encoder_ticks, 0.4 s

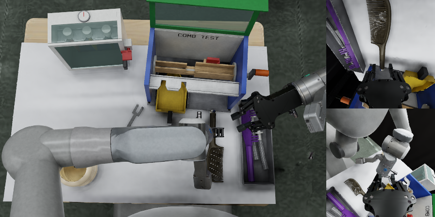R joints 83 62 -102 -89 63 -47 79, 313 -135 291, -39 87 -31, 72 49 49, 25. L joints -56 15 87 -102 45 -4 -75, 322 -95 85, 22 -29 -93, 6 96 -28, 35. Camera 176 40 1036, 22 0 -98, 1 -100 0
2995,2758,892,1033,2761,1516,2943,25,1408,2218,3034,884,2561,2001,1194,35

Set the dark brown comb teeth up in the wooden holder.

3049,2746,856,1025,2781,1443,2948,26,1351,2219,3089,883,2518,2037,1230,34
